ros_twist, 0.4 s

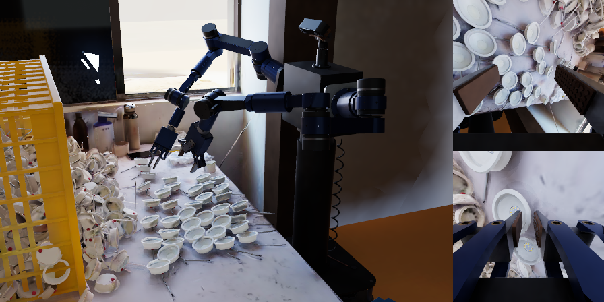R 562 -415 35, 54 13 -83, -84 23 -50, 16. L 520 49 207, 20 -50 -84, 33 -77 54, 74. Camera 933 1618 845, -32 -88 -34, -94 34 0

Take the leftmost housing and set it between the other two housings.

right_twist: {linear: {x: -0.026, y: -0.007, z: 0.041}, angular: {x: 0.00, y: 0.00, z: 0.00}}
right_gripper: {position: 0.016}
left_twist: {linear: {x: 0.000, y: 0.000, z: 0.000}, angular: {x: 0.00, y: 0.00, z: 0.00}}
left_gripper: {position: 0.075}
